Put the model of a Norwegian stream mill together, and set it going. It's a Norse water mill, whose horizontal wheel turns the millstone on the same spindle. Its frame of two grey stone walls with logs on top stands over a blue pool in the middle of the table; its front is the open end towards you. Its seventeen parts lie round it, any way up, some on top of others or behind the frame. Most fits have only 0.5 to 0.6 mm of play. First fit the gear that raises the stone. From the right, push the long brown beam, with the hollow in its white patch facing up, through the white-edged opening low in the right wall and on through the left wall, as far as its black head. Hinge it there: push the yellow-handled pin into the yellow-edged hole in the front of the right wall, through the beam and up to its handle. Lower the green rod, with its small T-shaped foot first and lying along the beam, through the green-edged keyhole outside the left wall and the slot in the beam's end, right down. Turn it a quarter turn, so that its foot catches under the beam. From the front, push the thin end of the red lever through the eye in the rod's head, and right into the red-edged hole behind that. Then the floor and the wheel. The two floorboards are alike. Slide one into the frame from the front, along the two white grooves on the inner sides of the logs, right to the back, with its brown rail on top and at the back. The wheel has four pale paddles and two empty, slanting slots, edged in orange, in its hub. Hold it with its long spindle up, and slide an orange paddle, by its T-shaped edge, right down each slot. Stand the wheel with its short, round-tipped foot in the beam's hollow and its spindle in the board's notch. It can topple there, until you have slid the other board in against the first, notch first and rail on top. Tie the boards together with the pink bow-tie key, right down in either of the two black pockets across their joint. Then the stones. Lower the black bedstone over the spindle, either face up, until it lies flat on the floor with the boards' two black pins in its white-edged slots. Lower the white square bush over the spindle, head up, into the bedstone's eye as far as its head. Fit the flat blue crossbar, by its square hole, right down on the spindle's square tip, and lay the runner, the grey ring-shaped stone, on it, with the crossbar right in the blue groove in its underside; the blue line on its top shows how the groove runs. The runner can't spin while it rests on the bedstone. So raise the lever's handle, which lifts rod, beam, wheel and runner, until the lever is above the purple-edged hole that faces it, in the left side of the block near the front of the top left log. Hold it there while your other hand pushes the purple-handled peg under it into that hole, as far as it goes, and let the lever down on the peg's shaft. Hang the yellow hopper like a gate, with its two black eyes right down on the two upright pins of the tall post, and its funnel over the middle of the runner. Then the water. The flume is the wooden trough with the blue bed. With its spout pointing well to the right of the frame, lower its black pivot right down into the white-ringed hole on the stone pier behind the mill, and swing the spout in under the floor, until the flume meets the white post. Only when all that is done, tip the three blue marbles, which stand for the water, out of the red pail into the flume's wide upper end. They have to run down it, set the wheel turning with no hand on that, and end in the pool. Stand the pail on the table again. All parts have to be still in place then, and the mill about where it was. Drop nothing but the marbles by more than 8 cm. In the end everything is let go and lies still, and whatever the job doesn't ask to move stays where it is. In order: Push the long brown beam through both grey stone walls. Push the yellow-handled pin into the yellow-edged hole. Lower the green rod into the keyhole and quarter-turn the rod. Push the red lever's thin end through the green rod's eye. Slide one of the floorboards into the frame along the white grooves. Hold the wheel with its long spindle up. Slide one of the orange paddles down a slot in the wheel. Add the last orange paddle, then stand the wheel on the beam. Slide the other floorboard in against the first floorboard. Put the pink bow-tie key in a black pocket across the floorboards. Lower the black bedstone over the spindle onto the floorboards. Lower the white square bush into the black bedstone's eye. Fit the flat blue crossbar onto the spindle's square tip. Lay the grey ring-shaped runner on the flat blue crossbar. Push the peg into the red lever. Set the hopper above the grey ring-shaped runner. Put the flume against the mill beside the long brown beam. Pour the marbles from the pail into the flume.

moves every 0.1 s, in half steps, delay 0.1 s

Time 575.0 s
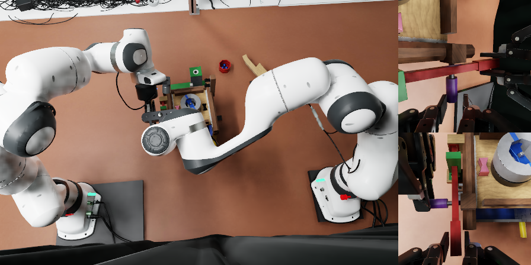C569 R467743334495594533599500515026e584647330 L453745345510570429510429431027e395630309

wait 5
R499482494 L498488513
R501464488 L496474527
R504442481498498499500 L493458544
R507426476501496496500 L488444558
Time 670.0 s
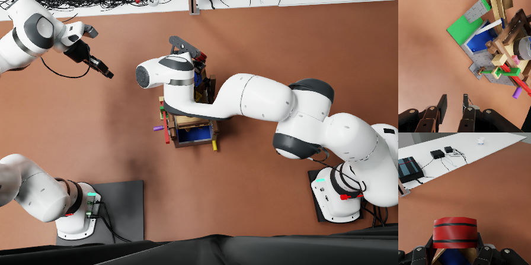C569 R496735419548561563580500440057e566666322 L411726393551584484567449446027e366623293

hold
hold
hold
hold
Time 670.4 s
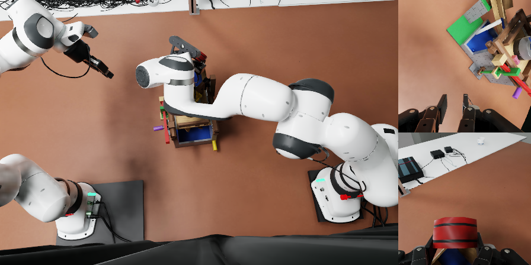C569 R496735419548561563580500440057e567666322 L411726393551584484567449446027e366623293

hold
R502502501488502511490
R503502502475508522490
R505500503464510531490
R504494505460510536490
R504492505456510538490
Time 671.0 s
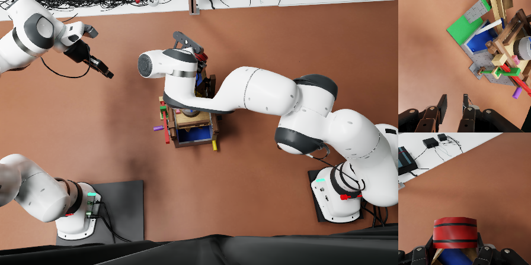C569 R497736420545571554576501435057e569664325 L411726393551584484567449446027e366623293

R503494500456510538490
R501498496456508538490
R499502494457508536490
R520498507459502534490
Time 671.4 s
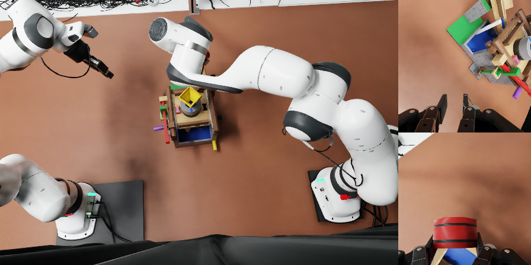C569 R498735421533588534571501429057e575659332 L411726393551584484567449446027e366623293

R541494519457498533490
R565498522456494535490
R582504519456494535490
R588520503456492535490
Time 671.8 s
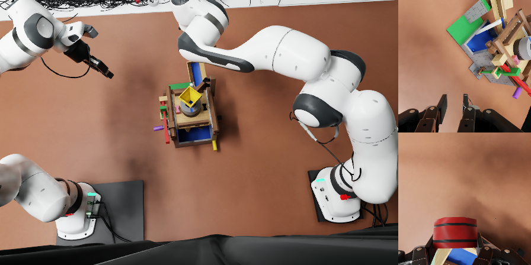C569 R504734425518598513570497429057e583654339 L411726393551584484567449446027e366623293

R589534489456492535490
R580550473456492538490
R574560464458492539490
R569570458459494537490
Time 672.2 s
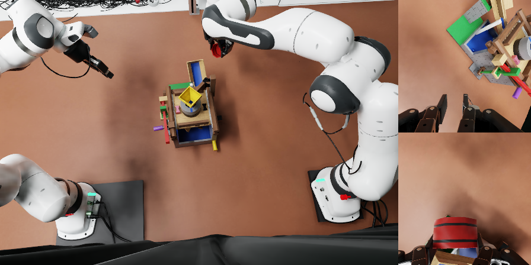C569 R516738427500600490573493432057e593649344 L411726393551584484567449446027e366623293

R564572457461494538490
R557576457461496538490
R553578459462496540490
R547580462462498540490
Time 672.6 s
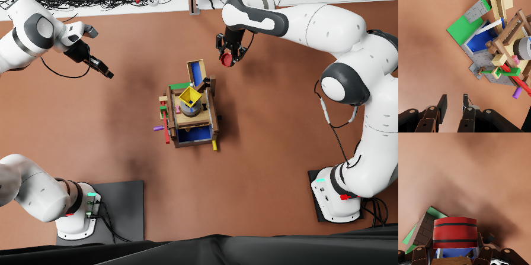C569 R526749422483593468576492435057e601648349 L411726393551584484567449446027e366623293

R541586466461498538490
R535590468461496538490
R528594471458496539490
R520596475460498540490
